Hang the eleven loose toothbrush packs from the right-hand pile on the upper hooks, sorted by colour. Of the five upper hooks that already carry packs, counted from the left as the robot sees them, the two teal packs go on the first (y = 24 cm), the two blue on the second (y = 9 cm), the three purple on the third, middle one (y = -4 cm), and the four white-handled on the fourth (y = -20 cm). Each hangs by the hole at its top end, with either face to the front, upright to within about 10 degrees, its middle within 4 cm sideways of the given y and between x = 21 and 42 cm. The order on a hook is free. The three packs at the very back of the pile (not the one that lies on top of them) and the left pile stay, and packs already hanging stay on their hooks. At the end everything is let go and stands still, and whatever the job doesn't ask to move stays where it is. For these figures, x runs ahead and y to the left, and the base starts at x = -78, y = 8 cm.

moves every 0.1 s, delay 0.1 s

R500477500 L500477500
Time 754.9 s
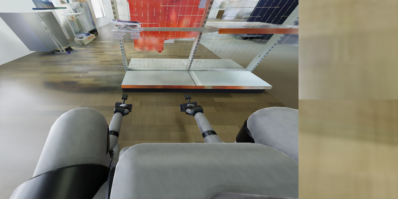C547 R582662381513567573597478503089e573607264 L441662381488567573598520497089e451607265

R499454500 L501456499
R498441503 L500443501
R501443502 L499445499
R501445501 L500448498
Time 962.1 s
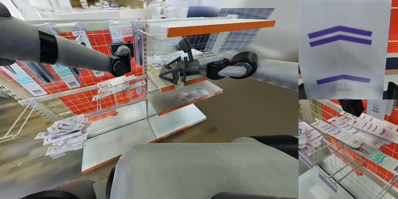C546 R515552344412531536538500593089e620533264 L458538388456503590410499456062e437499274

L512501473500499498500
L510501478
L496506483499494494500
L485515480498488489500
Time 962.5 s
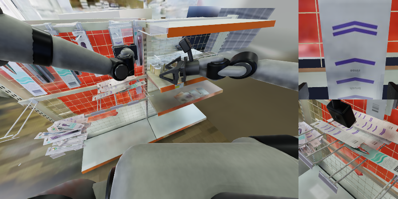C546 R515552344412531536538500593089e620533264 L463540381456506590410501456062e437498272

L482524478496486486500
L482527481495486486500
L478528483495486486500
L480526485496486486500
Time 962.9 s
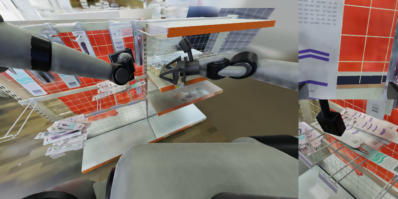C546 R515552344412531536538500593089e620533264 L456548374443520580421513440062e435500272

L479528485496486486500
L479528484495486486500
L480528484495486486500
L480527485496486486500
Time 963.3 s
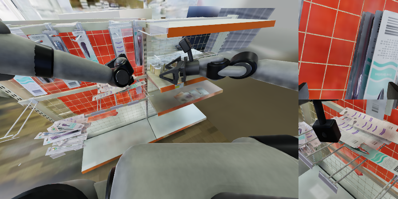C546 R515552344412531536538500593089e620533264 L448558369435536567437523426062e432503272

L480529484495486486500
L480529483495486486500e496506500
L480528484495485486500e496506500
L481526487496486487500
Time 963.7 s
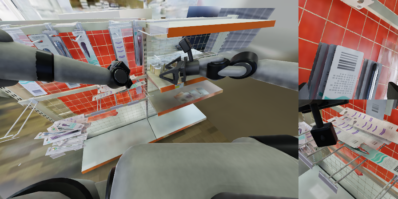C546 R515552344412531536538500593089e620533264 L441569363433554551458528414062e430506273

L479527487496486486500
L478528486496486486500
L477528485496486487500
L478529485495486487500
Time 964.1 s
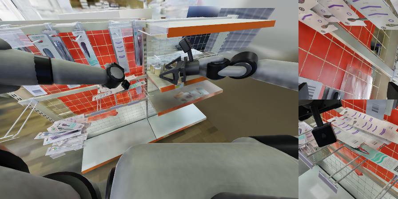C546 R515552344412531536538500593089e620533264 L435579358437569535479529407062e426510272

L478529486495485487500
L478528486496485487500
L478529486496485487500
L477529485495485487500
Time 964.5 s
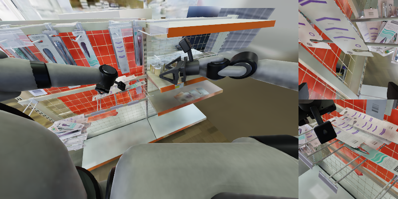C546 R515552344412531536538500593089e620533264 L428589354447583520503525403062e422515271

L477529486495486487500
L478530486495487487500
L478530488494487487500
L478530490494486487500
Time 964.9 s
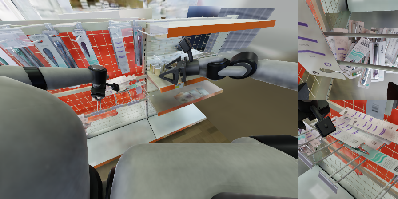C546 R515552344412531536538500593089e620533264 L420600350462592505525516405062e419520270

L486519494497491493500
L487511503498496498500
L488506511499499498500
L487506512499498498500
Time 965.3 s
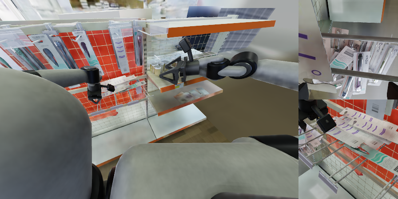C546 R515552344412531536538500593089e620533264 L413606350471596499537510408062e418524271

L493506507
L497505506
L496503506
L494501505
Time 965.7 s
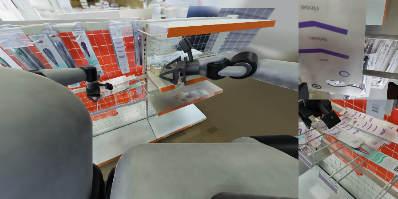C546 R515552344412531536538500593089e620533264 L409607355472596498538509408062e419526274

L495502504
L496503504
L496503504
L496502504
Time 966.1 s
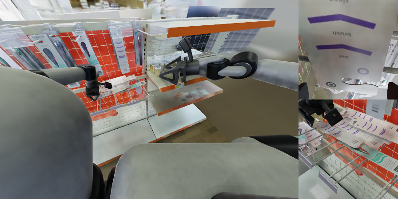C546 R515552344412531536538500593089e620533264 L407607357472596498538510408062e419527275

L497501502
hold
L501502499
L500502499
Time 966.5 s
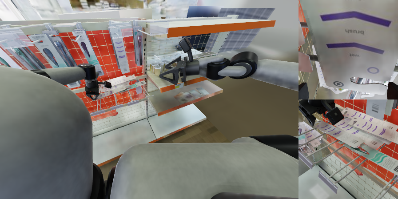C546 R515552344412531536538500593089e620533264 L406607358472596498538510408062e419527276

L500502498
L499501499
hold
hold
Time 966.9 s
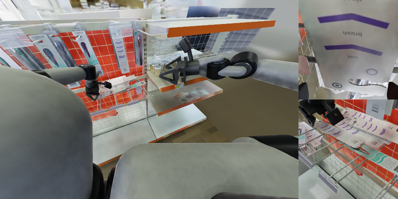C546 R515552344412531536538500593089e620533264 L406607358472596498538509408062e420528276

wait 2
L500503498498499500500
L500505496497497499500
L500506495497497499500
L500506497
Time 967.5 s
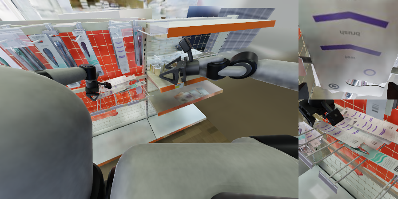C546 R515552344412531536538500593089e620533264 L406608357473596495540506408062e420528277

L499506498
L499505499
L499505500
L499503500
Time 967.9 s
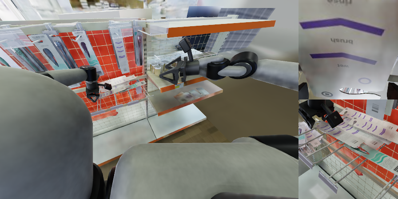C546 R515552344412531536538500593089e620533264 L406610356473596493541504409062e420529277

hold
hold
hold
L500500501501499500495
L499500501501499500495
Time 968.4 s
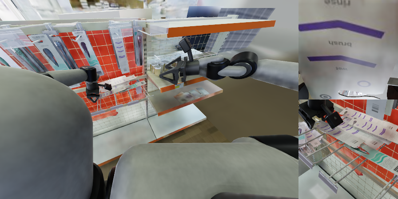C546 R515552344412531536538500593089e620533264 L406610356473596492541504409061e420529277

L499500501501499500490
L500500500500500500492
hold
hold
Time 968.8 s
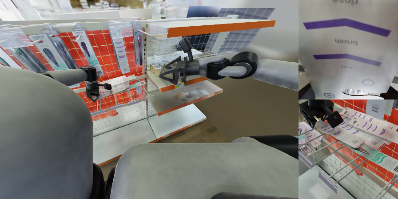C546 R515552344412531536538500593089e620533264 L406610356473596493541505409051e420529277

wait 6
L501500498500500500495
L502499495500500500495
L504500490500500500495
L505500486500500500505
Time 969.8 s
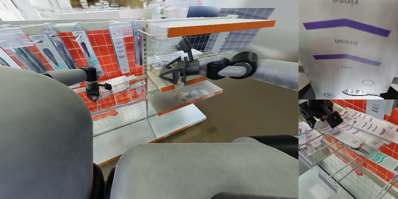C546 R515552344412531536538500593089e620533264 L406610355474596493541505409051e420529277

L503501490
L502501491
L503501491
L503501490
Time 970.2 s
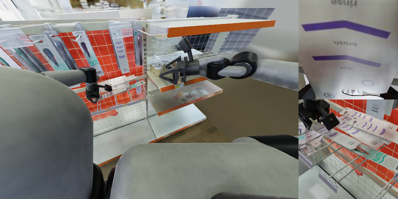C546 R515552344412531536538500593089e620533264 L408610352474596493541505409051e419527274

L503502491
L502502494
L502502494
L503502492
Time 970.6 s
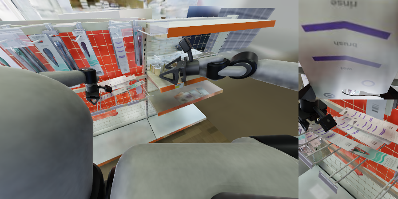C546 R515552344412531536538500593089e620533264 L409610350474596493541505409051e418526273

L504502491
L502501494
L501502497
L500502498
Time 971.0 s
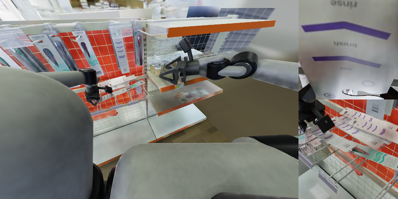C546 R515552344412531536538500593089e620533264 L410609348474596493541505409051e418525271

L500502498
L500502498
L500502498
L500502498
L500501498
L500501499
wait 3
L500501499500500500514
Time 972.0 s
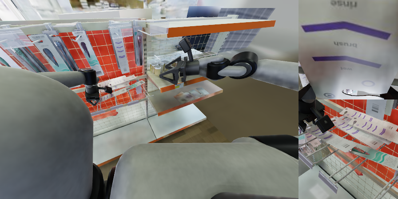C546 R515552344412531536538500593089e620533264 L410609347473596494541505409051e417525271

L500501500500500500512
L500500500500500500508
L500499502
L500499502
